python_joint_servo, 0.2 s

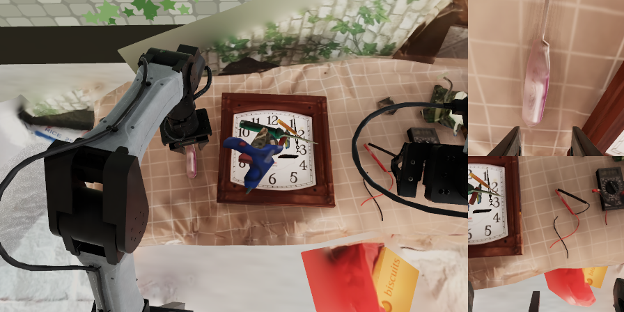R joints -13 77 98 -83 -6 -12, 279 -248 307, 48 -1 -88, 1 -100 1, 98. L joints -7 121 101 -75 4 -26, 379 143 73, -11 -5 -99, 34 -94 1, 36. Camera 101 16 702, 39 4 -92, 10 -99 0
right.servo_j([-0.233, 1.349, 1.715, -1.446, -0.102, -0.214])
right.gripper.move(0.098)
left.servo_j([-0.122, 2.119, 1.763, -1.316, 0.062, -0.461])
left.gripper.move(0.036)

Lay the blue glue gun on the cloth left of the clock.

left.servo_j([-0.201, 2.032, 1.748, -1.292, 0.088, -0.765])
left.gripper.move(0.037)
